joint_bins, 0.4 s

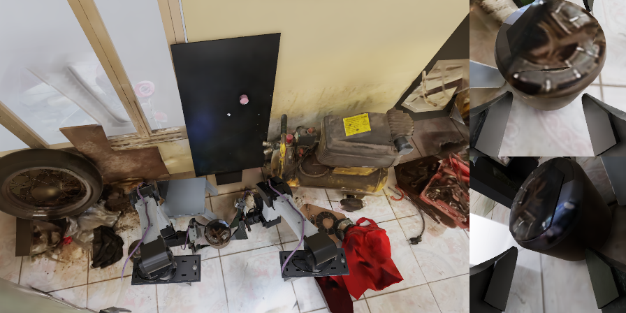R joints 20 209 100 55 -75 -11, 199 19 75, -20 96 -20, 75 2 -66, 86. L joints 21 206 87 3 70 118, 185 142 64, 20 -93 -31, -98 -20 -2, 87. Camera -112 34 1413, 46 -3 -89, -4 -100 1

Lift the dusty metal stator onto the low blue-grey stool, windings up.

128 129 130 129 127 129 255 128 127 128 128 127 128 255
